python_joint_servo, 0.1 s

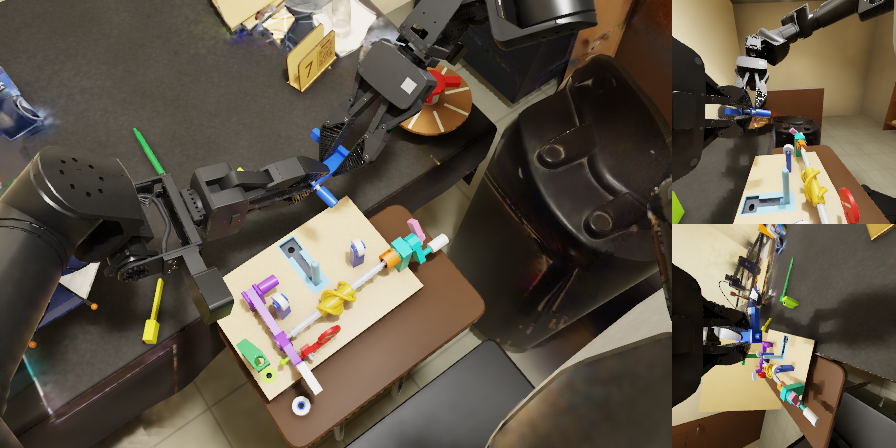R joints 86 -133 -63 -96 130 2 -37, 439 -28 179, -6 74 -67, -97 -20 -13, 18. L joints -79 35 -105 -63 -50 -53 37, 435 -4 181, -12 -95 -30, 8 29 -95, 12. Camera 134 182 787, 35 -24 -91, -58 -82 0
right.servo_j([1.497, -2.327, -1.094, -1.680, 2.271, 0.027, -0.647])
right.gripper.move(0.018)
left.servo_j([-1.376, 0.611, -1.837, -1.091, -0.879, -0.926, 0.642])
left.gripper.move(0.012)

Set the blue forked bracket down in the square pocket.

right.gripper.move(0.033)
left.servo_j([-1.378, 0.612, -1.836, -1.093, -0.879, -0.923, 0.641])
left.gripper.move(0.000)
